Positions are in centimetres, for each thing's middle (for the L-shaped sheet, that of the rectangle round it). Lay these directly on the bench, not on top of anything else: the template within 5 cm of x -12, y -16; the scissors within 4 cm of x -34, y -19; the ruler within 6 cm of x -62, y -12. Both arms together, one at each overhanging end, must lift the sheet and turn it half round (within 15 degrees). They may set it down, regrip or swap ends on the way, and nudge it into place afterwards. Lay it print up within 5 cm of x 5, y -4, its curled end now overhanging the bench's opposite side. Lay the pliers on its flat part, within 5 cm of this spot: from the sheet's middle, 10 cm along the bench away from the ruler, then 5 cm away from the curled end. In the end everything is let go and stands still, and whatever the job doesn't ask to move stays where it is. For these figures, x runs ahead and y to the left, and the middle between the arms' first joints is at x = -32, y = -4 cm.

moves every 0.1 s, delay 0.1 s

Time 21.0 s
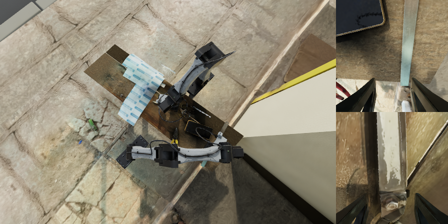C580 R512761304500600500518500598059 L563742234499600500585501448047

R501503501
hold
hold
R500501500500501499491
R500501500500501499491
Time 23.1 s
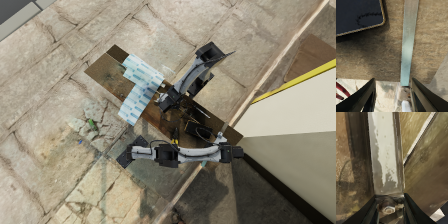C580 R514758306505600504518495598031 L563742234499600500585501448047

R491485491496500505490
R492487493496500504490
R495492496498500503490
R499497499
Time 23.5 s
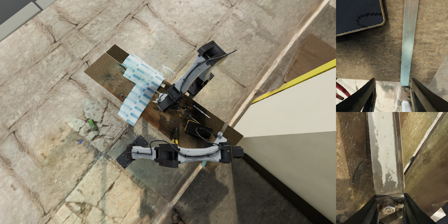C580 R512755303501600500518500598031 L563742234499600500585501448047

hold
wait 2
R499498499500497500490
R499496498500495500490
R497493495500489500490
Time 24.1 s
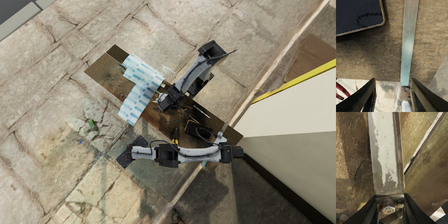C580 R512754304501600501518499598031 L563742234499600500585501448047

R495490492499484501490
R494489491499480501490
R494489491500478500490
R495490491500477500490
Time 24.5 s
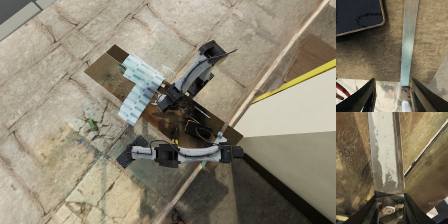C580 R510749301500600500501500600031 L563742234499600500585501448047

R495492491500476500490
R498496492501476499490
R499499493502476498490
R500501493502476498490
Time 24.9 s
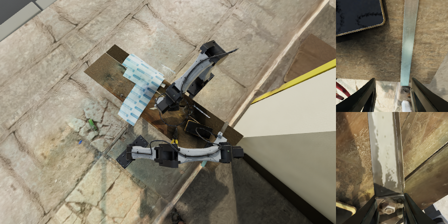C580 R509746299499600498483501599031 L563742234499600500585501448047

R500504494502476498490
R501505495502476498490
R501505495502476498490
R501505494502476498490
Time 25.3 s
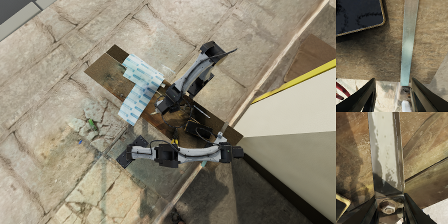C580 R509745297499600498460501592031 L563742234499600500585501448047

R501505494502476498490
R501505494503477498490
R501504495503477498490
R500505494502476498490
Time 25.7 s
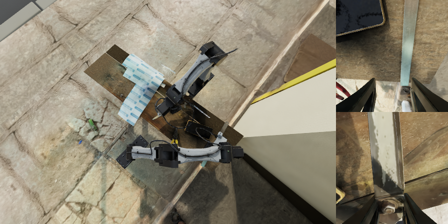C580 R509744296499600498445501583031 L563742234499600500585501448047

R500505494502476499490
R500505494503476498490
R501505494503476498490
R501505496502476499490
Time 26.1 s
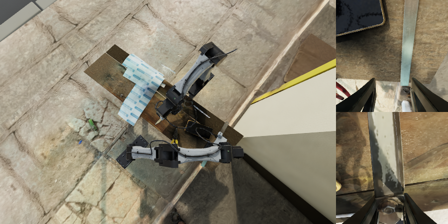C580 R509743294500600499428501570031 L563742234499600500585501448047

R503506497502476499490
R505507499503476499490
R507507501503476498490
R508507503503476499490
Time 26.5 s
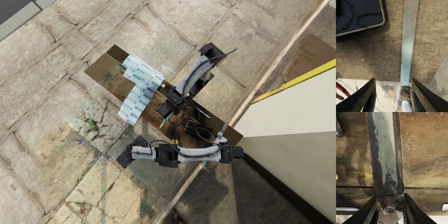C580 R510743293500600499414500551031 L563742234499600500585501448047

R509508505502477499490
R511508506502476499490
R513508508503476498490
R513508507503476499490
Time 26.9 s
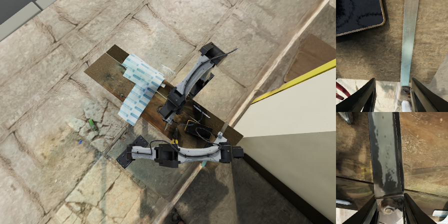C580 R512743293500600499406500535031 L563742234499600500585501448047

R513508508503476499490
R511508508503482499490
R508507507502489499490
R506507507502493499490
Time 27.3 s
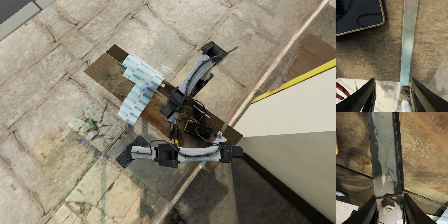C580 R514743294500600499402500518031 L563742234499600500585501448047

R505508507502495498490
R505508506502496498490
R505508506503497498490
R504506504
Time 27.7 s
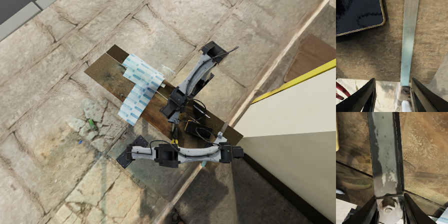C580 R515744295501600500401501515031 L563742234499600500585501448047

R502504502
R501503502
R501503501
hold
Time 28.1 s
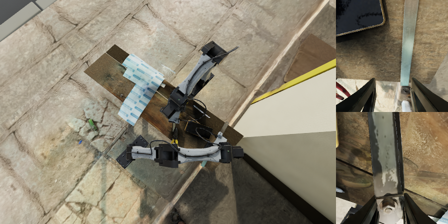C580 R515745295501600501401501514031 L563742234499600500585501448047

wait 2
R503502501500495500490
R505502502500489500490
R507502502500483500490
R506499501499481501490
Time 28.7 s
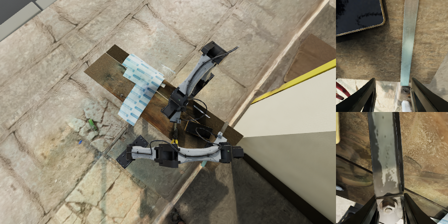C580 R517746296503600503400503506031 L563742234499600500585501448047

R506497501498480501490
R505496501498479502490
R506497501497479502490
R508498503498479502490
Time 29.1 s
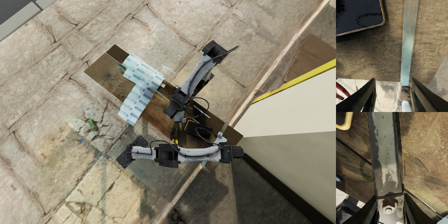C580 R520747297503600503401503486031 L563742234499600500585501448047

R509500505498479501490
R509501505498479502490
R510502506498479502490
R511501506498478501490
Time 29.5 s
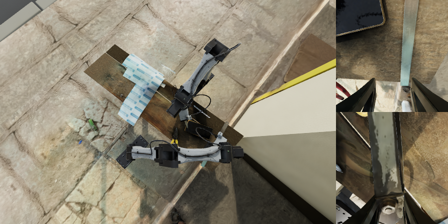C580 R523749300502600503406503466031 L563742234499600500585501448047

R510501506498479501490
R509502505498479501490
R510503505498479501490
R511503506498479501490
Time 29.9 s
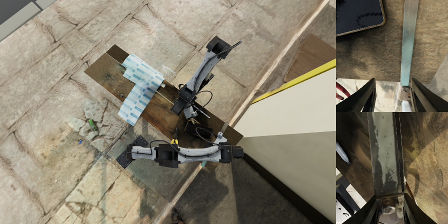C580 R527750302502600503415504447031 L563742234499600500585501448047

R510505506498480501490
R509506505498481501490
R506511503498486501490
R503514501499490501490
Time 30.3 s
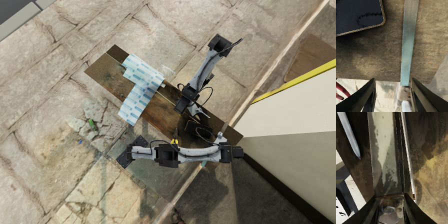C580 R530753305502600502426503432031 L563742234499600500585501448047

R501510500499494501490
R501509501500497500490
R501510501
R501511501
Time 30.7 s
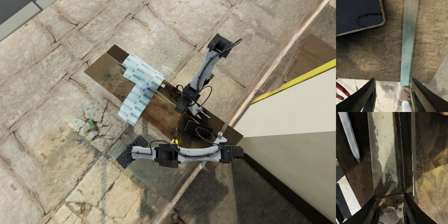C580 R531757304500600500430501429031 L563742234499600500585501448047

R501510501
R501510501
R500510501
R501511502
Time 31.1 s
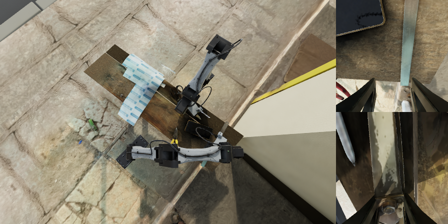C580 R531759304500600500430500429031 L563742234499600500585501448047

R501510502
R501507502
R501504501
R500503501
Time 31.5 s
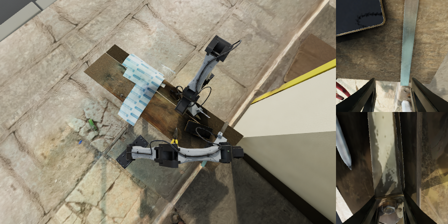C580 R531761304501600501430501429031 L563742234499600500585501448047

R500503501
R500503501501499500531
R501502501501499499531
R501502501501500499518
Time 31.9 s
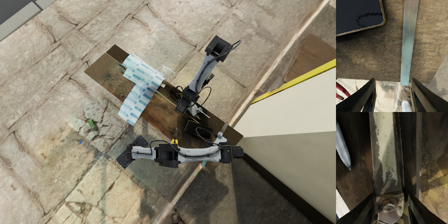C580 R531761304500600501430501428061 L563742234499600500585501448047

R501502501
hold
hold
hold
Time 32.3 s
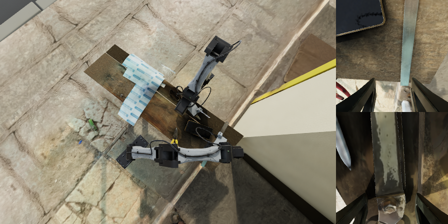C580 R531762305501600502430502428061 L563742234499600500585501448047

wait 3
R500494500 L499500501500500500494
R500487500 L497500502501500501494
R499480498 L494500504502500501493
R496473494497500502500 L491500506503500502500
R494463491495500503500 L486499508504500503500
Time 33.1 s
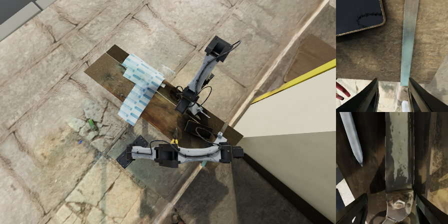C580 R532758306503600505430506429061 L562743234498600500585502448038

R494456491495500503500 L484497509505500503500
R492458486492506502532 L481494511505500503500
R490464482488511501532 L480489514506500502500
R490475482486517499515 L478487516507500502500
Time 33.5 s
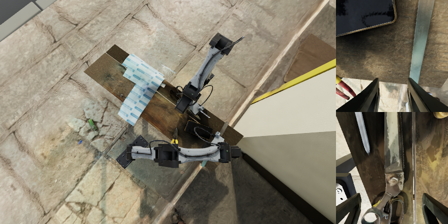C580 R530748304502600501429502430092 L558744235493600504585508448038

R490482483485521497500 L475488518507500503500
R489485483485523496500 L472490520508500504500
R487486482483524496500 L471491521508500505500
R485485482483524495500 L470492521508500506500
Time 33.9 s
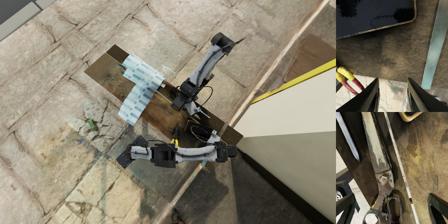C580 R527746301505599489415499447092 L551743239488599509585515449038

R485485484483524495500 L470491520508500506500
R484485486483524494500 L469492520508500505500
R483485488483524494500 L469492520508500505500
R483485491483524494500 L470492520508500505500
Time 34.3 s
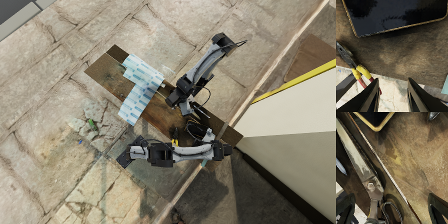C580 R521744298505596473404498472092 L542742243481597516583525450038

R482486493483523494500 L470492519508500505500
R482487496483523494500 L469493518507500506500
R483489498483523493500 L468493518507500506500
R484491501483522493500 L468493518507500506500
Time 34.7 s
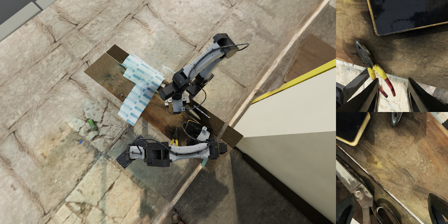C580 R513742298501591458400499497092 L533742247474594521582533452038

R483491503483522493500 L467494518507500506500
R483491506483522493500 L468494517507500506500
R482490507483522494500 L468494517507500507500
R481490509483521494500 L468495517507500507500
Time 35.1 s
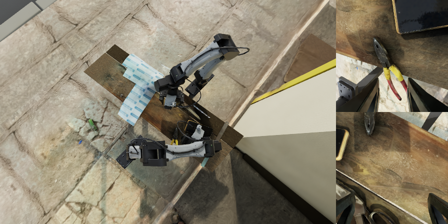C580 R506741300494585447402504518092 L526742250468591525579540454038

R481490511483521494500 L467496516507500507500
R481490514482521495500 L467496516507500506500
R481492515482521495500 L467495516507500506500
R481492517482520495500 L468496516507500506500
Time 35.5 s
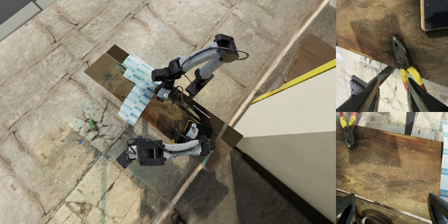C580 R497739306482577438409511540092 L517742253461587530576548457038

R482492519482520495500 L468496515507500506500
R482493522482520495500 L468498515507500507500
R483494524481520495500 L468498515507499506500
R484494527481520495500 L468498515506499506500
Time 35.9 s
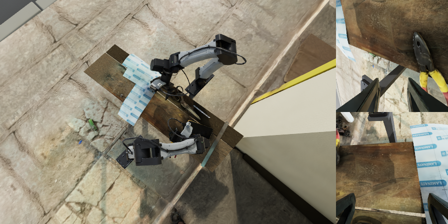C580 R487737317465566433422520560092 L506742257454582534572557460038

R485494528481519496500 L468498515506499506500
R486494530480519497500 L469499514507499505500
R486494532480519497500 L469500514507499505500
R494496519484512496500 L479500511506499503500
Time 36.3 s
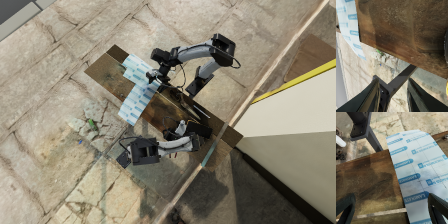C580 R481736327452557433436529571092 L498743259448578536568563462038

R495495520484512497500 L480500511506499503500
R493494526484514499500 L478501511506498503500
R495496522486512499500 L479501510505498502500
R496497523485511498500 L479501511506498502500
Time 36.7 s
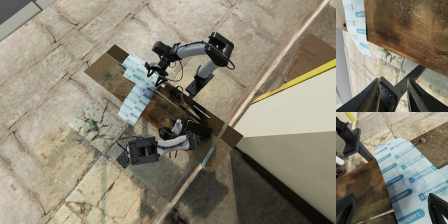C580 R477736337441549436447537576092 L493744261444574537565567464038

R496496528484513499500 L477501511506498502500
R496496526486511499500 L479501510506498502500
R498496527485511499500 L479502510506498502500
R497496531484512500500 L478503510506498502500
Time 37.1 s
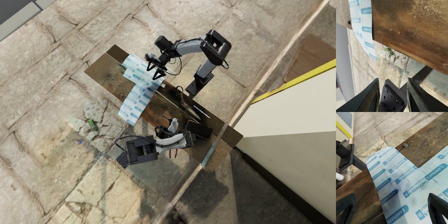C580 R475736346433543439458546578092 L487745263442571539564570467038

R497495529485511501500 L479502509505498502500
R498496529484511500500 L479502509506498502500
R499496532483511501500 L479503510506498502500
R500497531484511500500 L479503509506498502500
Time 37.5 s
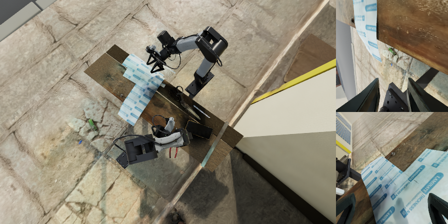C580 R473736359423534446469553578092 L482747265438568539562573470038

R500498532483510500500 L479503509506498502500
R499498535482510500500 L478504510506498502500
R498499535482509500500 L479504509506497502500
R496497538483509501500 L478504509506497502500
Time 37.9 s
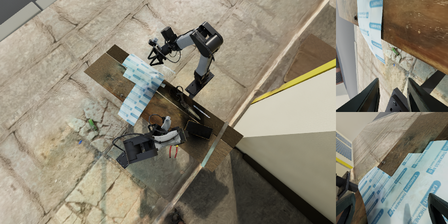C580 R473738371417528452480565573092 L476749267435565540560576474038

R495497540483509502500 L479505509506498501500
R495499539482508501500 L479505509506498501500
R494504537479507499500 L479504509506498502500
R493507538479506499500 L479505509506498502500
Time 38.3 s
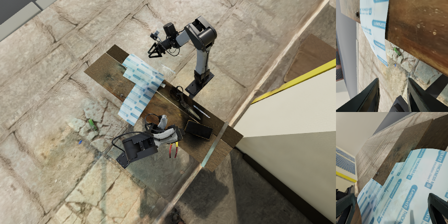C580 R470741385411519459486575565092 L471752270433563540560577479038

R493508536479505498500 L479505509506498502500
R490513532478504497500 L479505508505498502500
R487516530478503497500 L480505508505498502500
R487518526478502497500 L481505508505498502500
